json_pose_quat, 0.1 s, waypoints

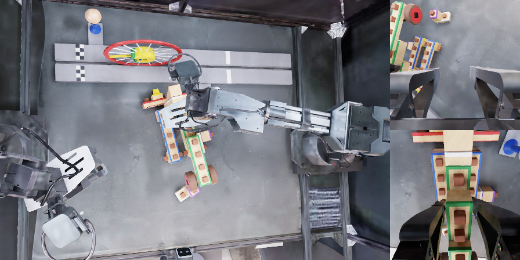R 75 23 146, 0 0 -100, 26 -97 0, 31. L -58 237 247, -16 -56 -81, -52 75 -41, 38. Camera -4 197 870, 7 -27 -96, -2 -96 27
{"right": {"position": [0.075, 0.023, 0.146], "rotation": [0.001, 0.991, 0.131, 0.001], "gripper": 0.031}, "left": {"position": [-0.058, 0.237, 0.247], "rotation": [0.155, 0.239, -0.922, 0.263], "gripper": 0.038}}

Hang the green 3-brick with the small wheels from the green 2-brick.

{"right": {"position": [0.075, 0.022, 0.142], "rotation": [0.001, 0.991, 0.133, 0.001], "gripper": 0.044}, "left": {"position": [-0.012, 0.221, 0.234], "rotation": [0.145, 0.288, -0.912, 0.255], "gripper": 0.022}}
